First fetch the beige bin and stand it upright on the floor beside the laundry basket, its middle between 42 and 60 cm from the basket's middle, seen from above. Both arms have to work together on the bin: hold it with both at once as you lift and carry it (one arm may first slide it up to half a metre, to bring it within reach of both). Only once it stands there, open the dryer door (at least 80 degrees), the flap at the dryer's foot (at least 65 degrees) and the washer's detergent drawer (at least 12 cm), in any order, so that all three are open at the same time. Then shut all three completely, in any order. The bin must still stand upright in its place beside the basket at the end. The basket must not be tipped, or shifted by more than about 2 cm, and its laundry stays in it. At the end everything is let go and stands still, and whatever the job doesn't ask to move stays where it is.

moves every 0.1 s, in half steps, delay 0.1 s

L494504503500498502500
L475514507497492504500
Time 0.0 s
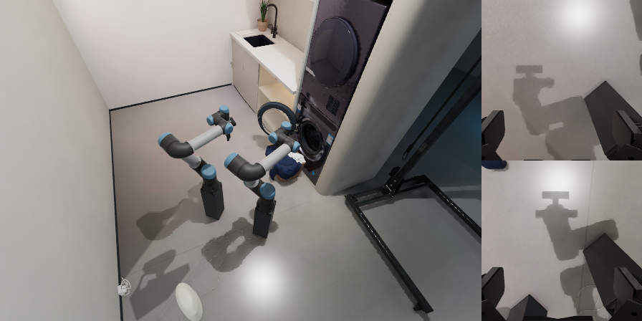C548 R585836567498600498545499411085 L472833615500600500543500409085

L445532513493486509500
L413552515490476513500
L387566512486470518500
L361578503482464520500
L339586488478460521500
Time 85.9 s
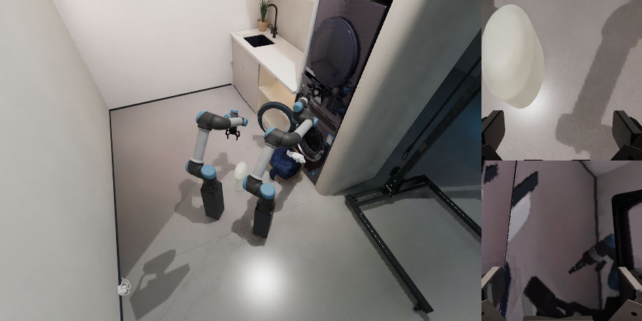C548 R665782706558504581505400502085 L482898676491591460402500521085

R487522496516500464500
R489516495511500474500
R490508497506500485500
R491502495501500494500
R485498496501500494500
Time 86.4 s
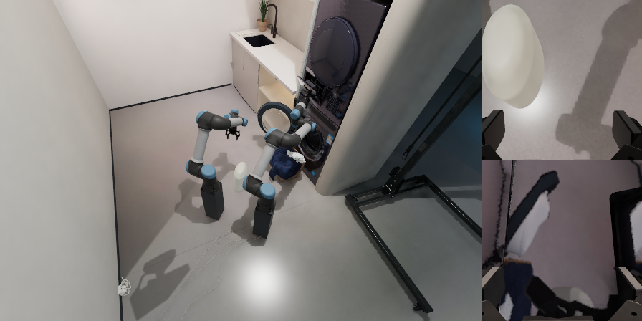C548 R662783705557484580483402492085 L482898676491591460402500521085

R479498491
R470492488501500496500
R476492489
R474490489
R472490487
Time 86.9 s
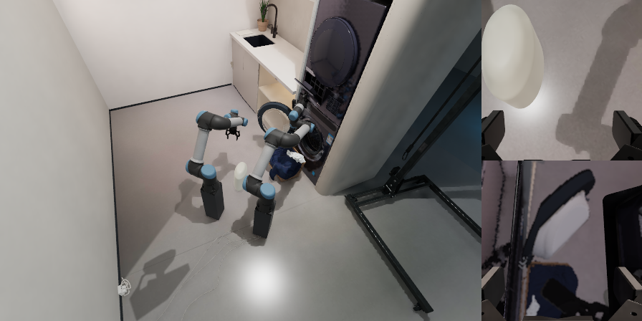C548 R658784703557482580481402492085 L482898676491591460402500521085

R464490482
R464490482
R472488487
R476494489503500496500
R476502489503500496500
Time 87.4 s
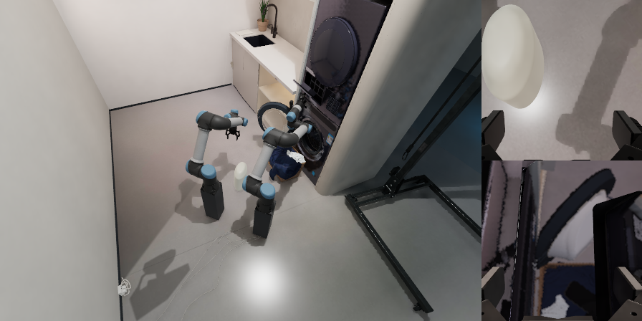C548 R653786701557482580480402492085 L482898676491591460402500521085

R472510487503500494500
R472512487
R474512487503500496500
R481506490
R485506494503500496500
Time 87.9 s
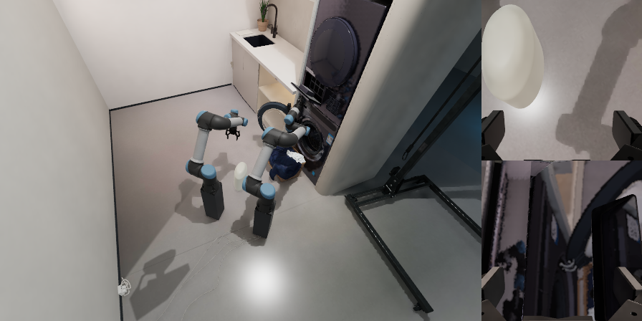C548 R648790699556479580477403490085 L482898676491591460402500521085

R487516496
R485524494501500496500
R485528494501500496500
R487530496
R490528497502500498500
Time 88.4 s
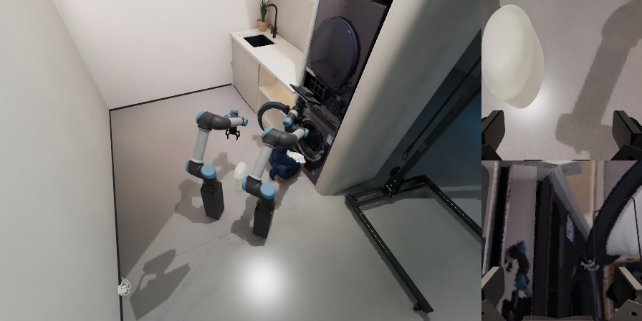C548 R646794697555476580474404489085 L482898676491591460402500521085

R492526499
R494526499
R496526499
R496524499
R496522500
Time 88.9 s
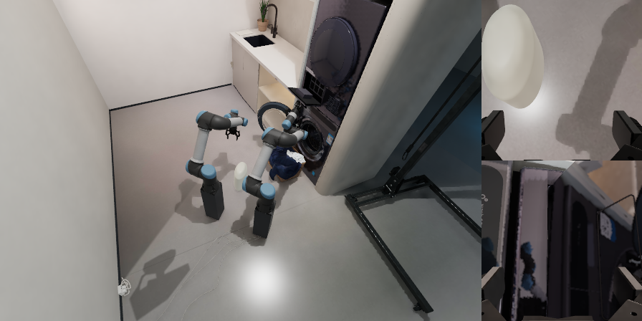C548 R645799697555475579474404488085 L482898676491591460402500521085

R496520500
R496518500
R496518499
R496516499
R496516500
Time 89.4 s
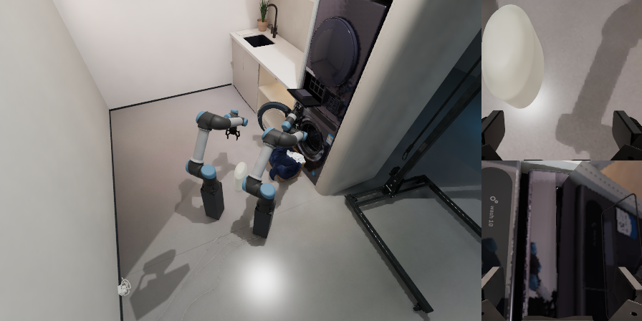C548 R644803697555475579474404488085 L482898676491591460402500521085

R496514500
R496514500498500502500
R496510500
R496508500
R496504499
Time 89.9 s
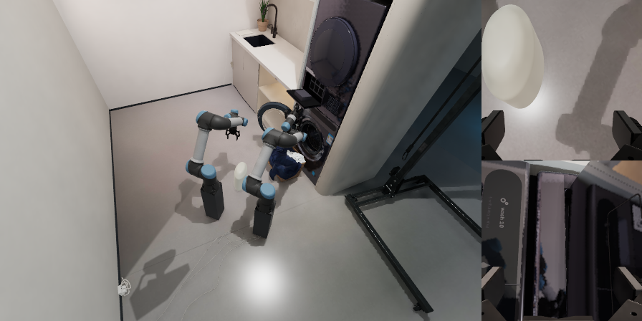C548 R644805697556476580475404489085 L482898676491591460402500521085

R496506499
R496506500
R496506500
R496508500
R496508500
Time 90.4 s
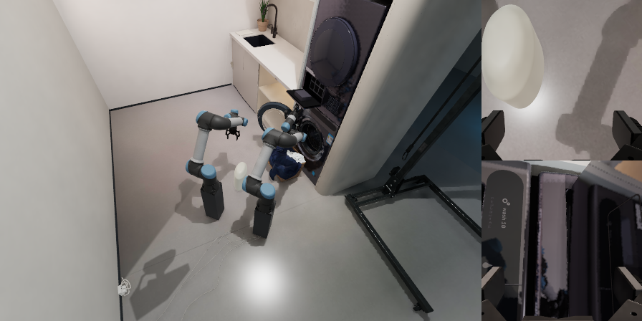C548 R644806696556476580475404489085 L482898676491591460402500521085

R496508500
R496508500
R496508500
R496510500
R496508500
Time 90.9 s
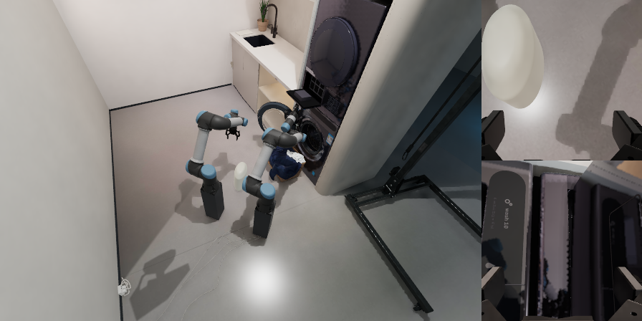C548 R644807696556476580475404489085 L482898676491591460402500521085

R498508500
R498506500
R498504500
R498504500
R498504500
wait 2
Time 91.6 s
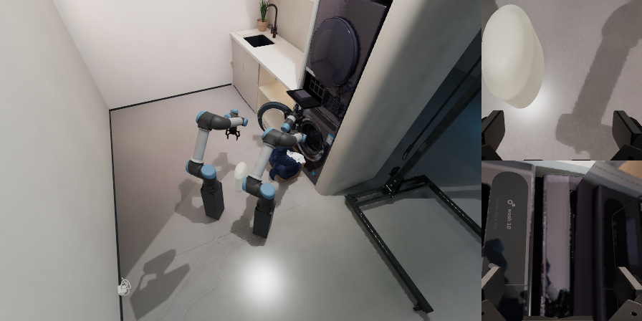C548 R643808696556476580475404489085 L482898676491591460402500521085

hold
R503508508499500504500
R512528531498498516500
R523556560494498531500
R530580583493498543500
R532596593492502549500
R529602591492504551500
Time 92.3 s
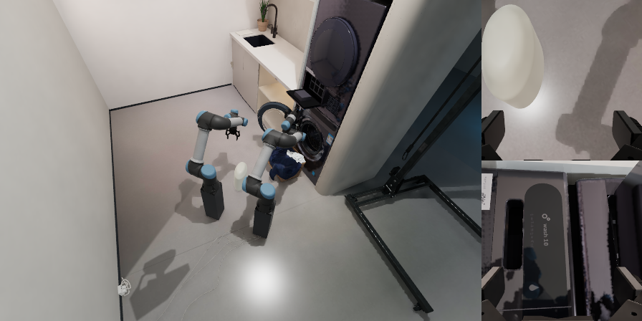C548 R648820708558491581495400493085 L482898676491591460402500521085

R522598580491506545500
R516582561492504537500
R507554539495504525500
R504524516497502512500
R500504504
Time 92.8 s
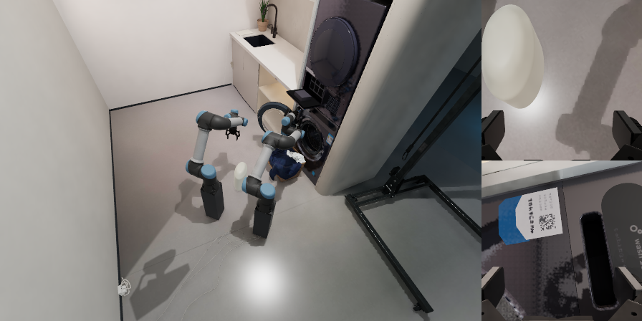C548 R652838722560514578525403498085 L482898676491591460402500521085

hold
R500494500
R500494500
R500496500
R500496500
R500496500
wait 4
R509500507
R520504514
R527510519
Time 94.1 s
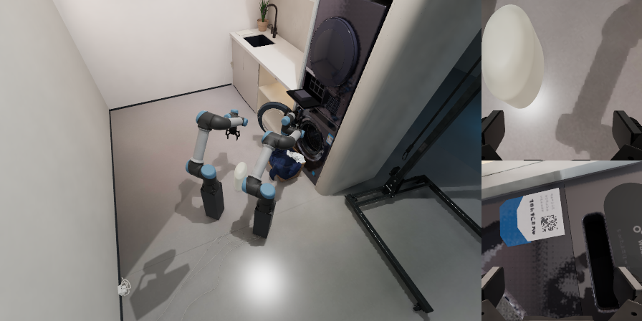C548 R652838723560514578526403498085 L482898676491591460402500521085

R528516517
R524518513
R526518513
R528518515
R522516511
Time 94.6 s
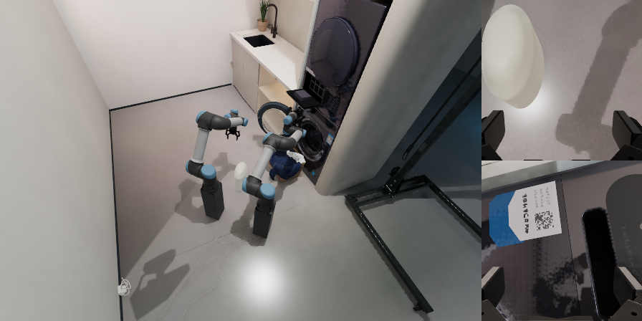C548 R658839727560514578525403497085 L482898676491591460402500521085

R521516505
R523516503
R525516503
R520516502
R514520500
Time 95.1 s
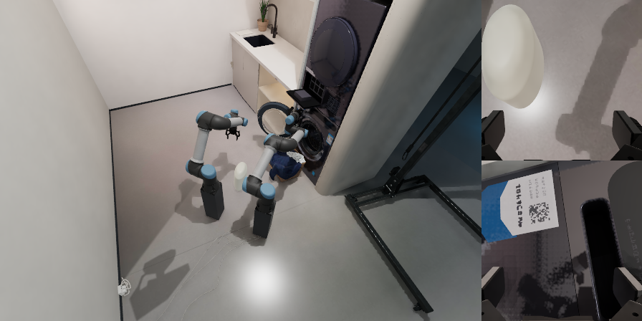C548 R662839728560514579525403497085 L482898676491591460402500521085

R512526499
R510530499
R506528497
R500524496
R493518495
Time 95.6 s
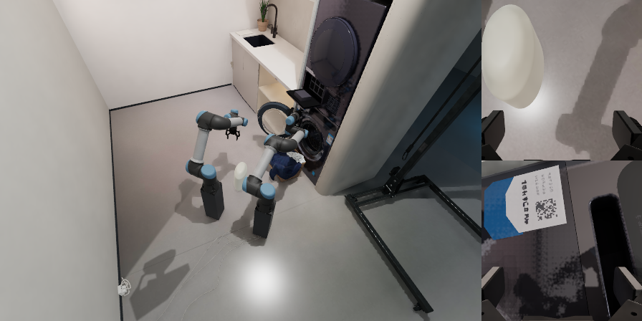C548 R663841728560514579525403498085 L482898676491591460402500521085

R485512490
R476510487
R472510485
R472510487
R472510485
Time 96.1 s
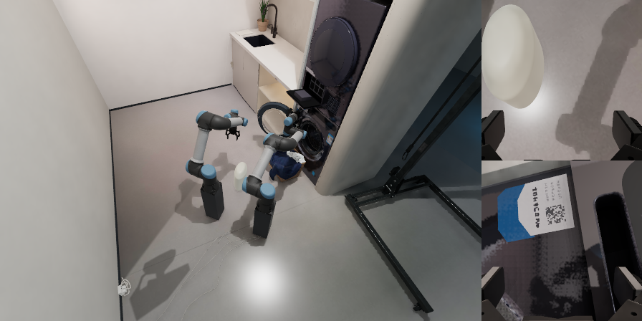C548 R658842726560514579525403497085 L482898676491591460402500521085

R472510485
R474510487
R474510487
R472510485
R470510486
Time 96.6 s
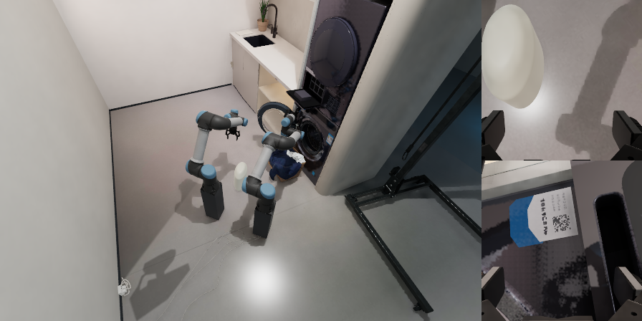C548 R651842723560514579525403497085 L482898676491591460402500521085

R472510485
R472510485
R472510485
R474510487
R476510487
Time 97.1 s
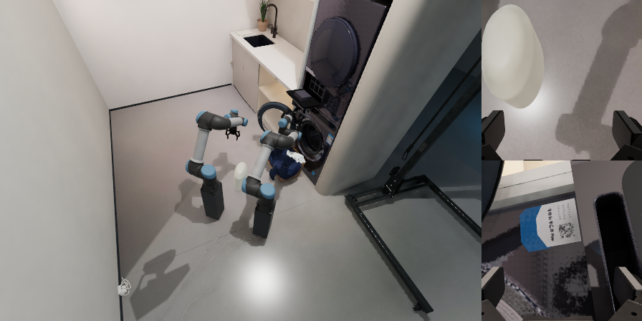C548 R645842720560514579525403497085 L482898676491591460402500521085

R474510485
R472510483
R472510483
R472510485
R472510485
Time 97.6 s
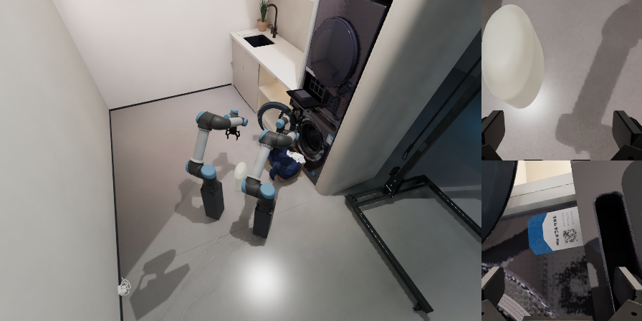C548 R638842718560514579525403497085 L482898676491591460402500521085

R474510485
R480510488
R485510490
R493504493
R497500494
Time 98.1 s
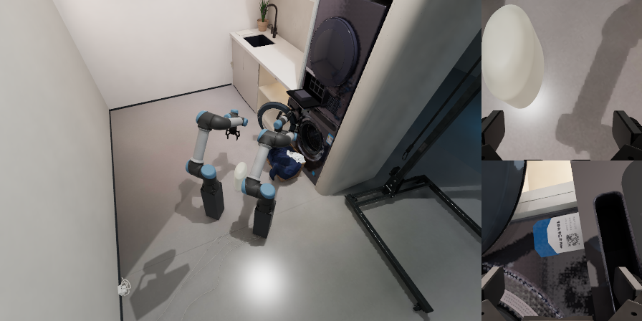C548 R633842715560514579525403497085 L482898676491591460402500521085

R502496498
R501492496
R497490492
R491490489
R491494489
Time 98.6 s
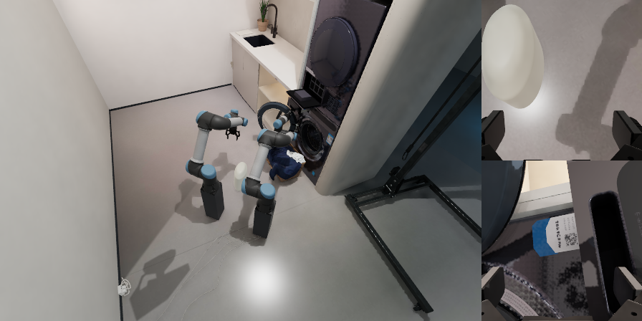C548 R632841715560514578526403498085 L482898676491591460402500521085

R491494489
R491494489
R489492489
R489492491
R491494491
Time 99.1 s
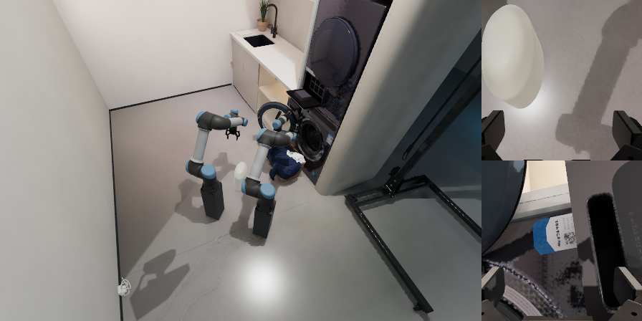C548 R630840713560515578526403498085 L482898676491591460402500521085

R493494493
R488484487
R483474480
R486478484
R493488491
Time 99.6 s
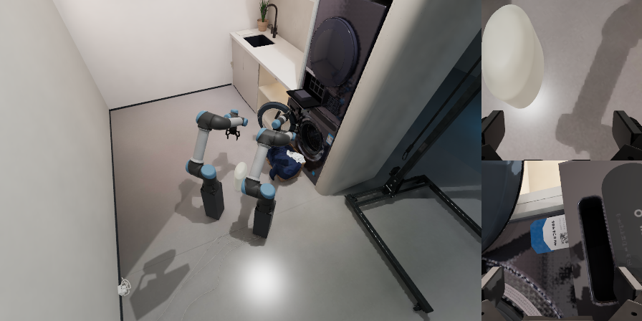C548 R628837710560515578526403498085 L482898676491591460402500521085

R498496498
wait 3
R499488492500500496500
R500460470499498490500
R502422437496496482500
R502388401495494472500
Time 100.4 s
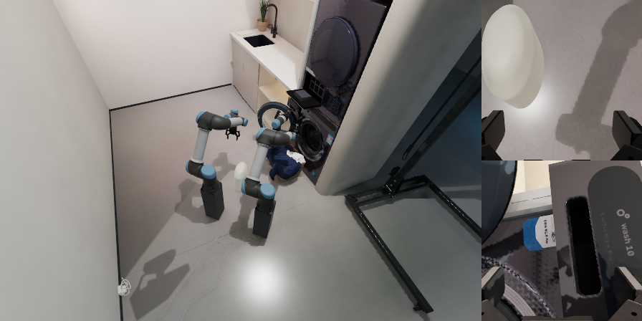C548 R627832706560513579522402499085 L482898676491591460402500521085

R494366372492492465500
R485358349491492459500
R474362334489492457500
R465378331491494457500
R456398338491494459500
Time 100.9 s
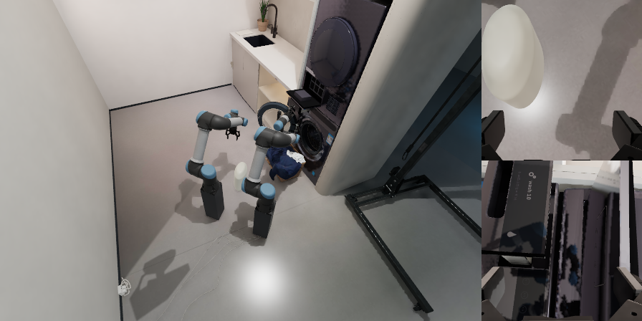C548 R624803675557501582493400506085 L482898676491591460402500521085

R454422359491496463500
R460446388492498471500
R475470429496500480500
R490488469499500492500
R501498492
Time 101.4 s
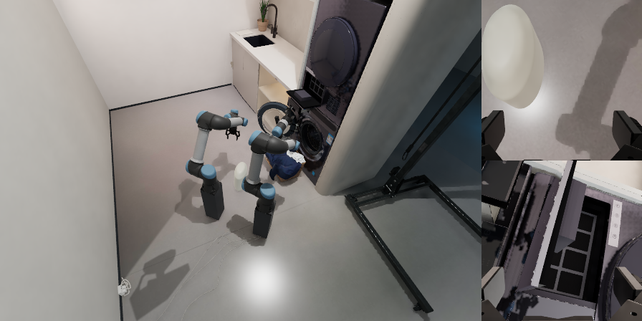C548 R615788648555492583469405511085 L482898676491591460402500521085

hold
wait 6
R509494505500500498500
R536472516499500490500
R576438531500498482500
R616406538499498472500
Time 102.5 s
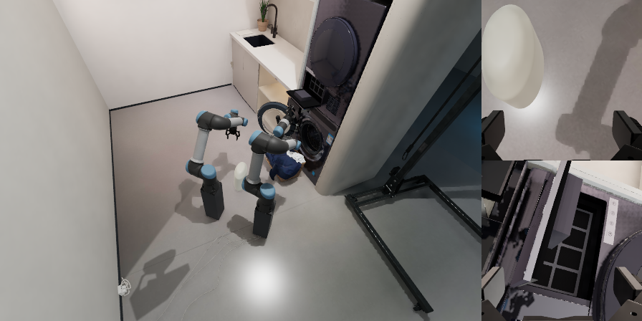C548 R619784649554490584466407511085 L482898676491591460402500521085

R643380535498498466500
R664364520495500458500
R672354503494500454500
R671354483492502451500
R659362466490504451500
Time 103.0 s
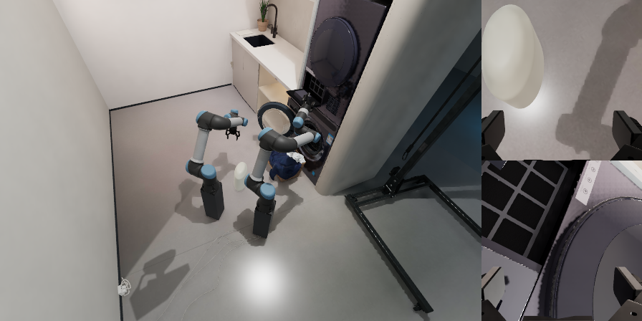C548 R653754654548476585439422513085 L482898676491591460402500521085

R639378453490504455500
R615400450491504461500
R585428455492502469500
R553458471494502481500
R525484487497500492500
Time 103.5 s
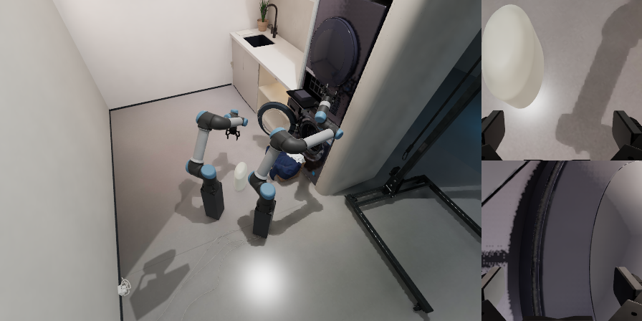C548 R680729643541468585418446519085 L482898676491591460402500521085

R508498499
R504504501
R502504502
R502504504
R502504504
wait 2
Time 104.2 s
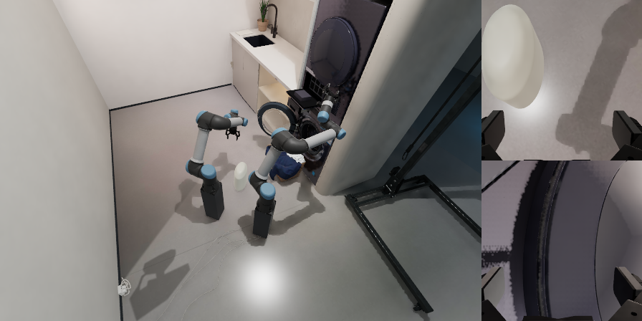C548 R682728643540468586417448520085 L482898676491591460402500521085

hold
R503484524502498498500
R504466546501494496500
R506468546501496496500
R505482528
R501492512
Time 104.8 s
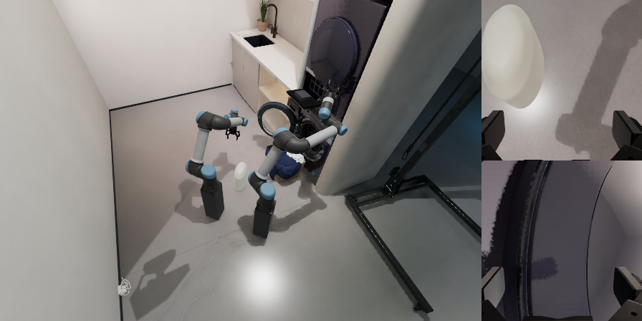C548 R683724649538466586415450517085 L482898676491591460402500521085

R499492510
R495492507
R491490507
R482490502500502498500
R475490497500504498500
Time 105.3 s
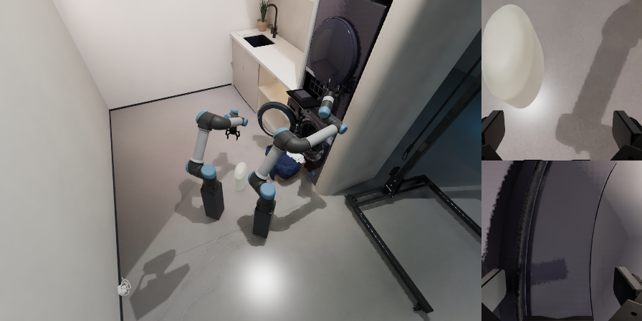C548 R683723651539467586416449518085 L482898676491591460402500521085

R467490492500508498500
R461490491502508500500
R459490491502508498500
R459488491502508498500
R463488492500508498500
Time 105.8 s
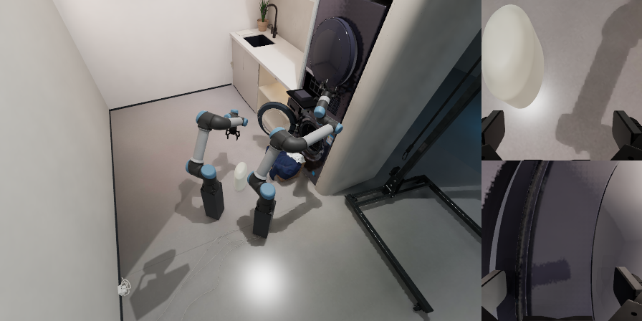C548 R678723649544467583417449523085 L482898676491591460402500521085

R465488492500506498500
R467488492500504498500
R469488492502504498500
R471488492502504498500
R473488493502504498500
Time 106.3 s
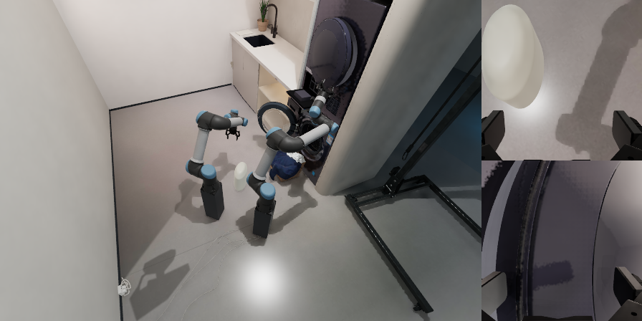C548 R673723648548467581418449528085 L482898676491591460402500521085

R477488493
R479488493502504498500
R479490493
R479490493500504498500
R481490494
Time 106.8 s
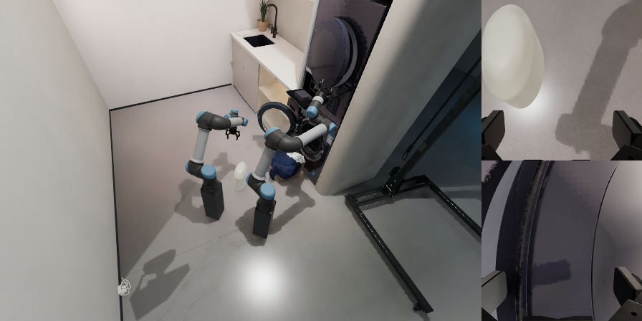C548 R670723647551466579419450530085 L482898676491591460402500521085

R485492494
R487492494
R489494491
R489494491
R491496491
